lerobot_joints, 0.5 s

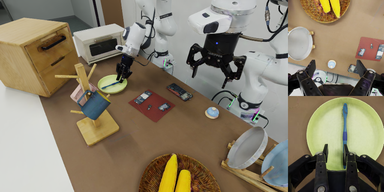R joints 1 3 16 -142 -54 169 67, 534 -179 42, 52 1 -86, 4 -100 1, 35. L joints 1 -7 -5 -99 -3 88 -19, 501 370 340, -5 -2 -100, 31 -95 0, 89. Camera 898 574 638, -44 -60 -67, -80 59 0
{"right_j1.pos": 0.5, "right_j2.pos": 3.3, "right_j3.pos": 15.9, "right_j4.pos": -142.3, "right_j5.pos": -53.6, "right_j6.pos": 168.8, "right_j7.pos": 67.4, "right_grip.pos": 40, "left_j1.pos": 0.5, "left_j2.pos": -6.9, "left_j3.pos": -5.4, "left_j4.pos": -99.1, "left_j5.pos": -2.9, "left_j6.pos": 87.9, "left_j7.pos": -19.2, "left_grip.pos": 100}

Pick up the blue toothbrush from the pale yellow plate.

{"right_j1.pos": 0.5, "right_j2.pos": 4.3, "right_j3.pos": 15.4, "right_j4.pos": -141.4, "right_j5.pos": -55.9, "right_j6.pos": 169.4, "right_j7.pos": 69.5, "right_grip.pos": 39, "left_j1.pos": 0.5, "left_j2.pos": -6.9, "left_j3.pos": -5.4, "left_j4.pos": -99.1, "left_j5.pos": -2.9, "left_j6.pos": 87.9, "left_j7.pos": -19.2, "left_grip.pos": 100}
